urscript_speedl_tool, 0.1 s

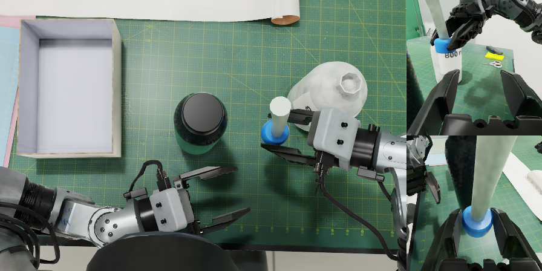R 123 618 70, -88 43 23, 27 3 96, 35. L 75 634 -10, 96 -2 27, 27 -4 -96, 51. Camera 784, 5 99 10, 100 -5 0

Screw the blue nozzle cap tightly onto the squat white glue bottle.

speedl(in_tool([0.017, 0.041, -0.032, -0.07, 0.01, 0.02]), a=5) # right
rq_move(255) # right
speedl(in_tool([-0.011, 0.000, 0.052, 0.13, 0.06, 0.02]), a=5) # left
rq_move(98) # left
